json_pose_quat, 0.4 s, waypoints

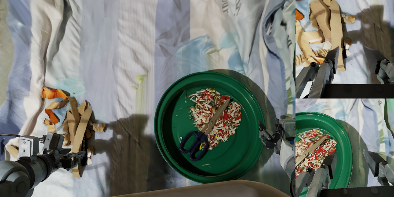R 311 -383 110, 71 0 -70, 0 -100 0, 52. L 292 204 104, 32 -39 -87, -32 -90 29, 48. Camera 103 12 1201, 29 -4 -96, -12 -99 0
{"right": {"position": [0.311, -0.383, 0.110], "rotation": [0.001, 0.923, 0.001, 0.384], "gripper": 0.052}, "left": {"position": [0.292, 0.204, 0.104], "rotation": [0.176, 0.957, -0.132, 0.190], "gripper": 0.048}}

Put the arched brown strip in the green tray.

{"right": {"rotation": [0.002, 0.923, 0.000, 0.384]}, "left": {"position": [0.295, 0.237, 0.105], "rotation": [0.184, 0.958, -0.111, 0.187]}}
